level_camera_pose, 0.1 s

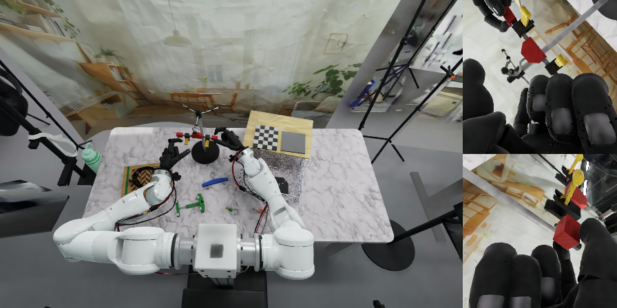R -87 1004 714, -94 -33 -3, 2 3 -100, 24, tips 2 -126 193, 18 -149 188, 11 -119 113, 15 -111 103, 21 -115 97. L -223 965 623, 84 13 53, -54 10 83, 58, tips -47 120 204, -37 185 204, -11 118 119, -7 115 105, 2 117 92. Camera 1289, -1 85 52, 100 1 0
R478751429406467497502503400024t500500500i500500500m500500500r500500500l500500500 L444741406584513553446510583058t500500500i500500500m500500500r500500500l500500500

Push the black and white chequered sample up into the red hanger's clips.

R486750429405469500500502400032t499501500i500499501 L444741406584513553446510583060
